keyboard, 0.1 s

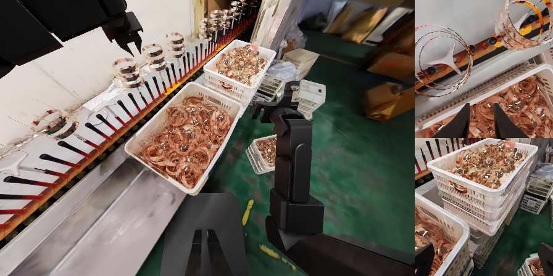R 246 318 339, -1 35 94, 100 -1 2, 99. L -256 225 486, -9 94 34, 84 -11 52, 23. Base. Camera 730, 4 87 49, 100 -4 0

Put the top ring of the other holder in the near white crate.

L> a10 w4 q2
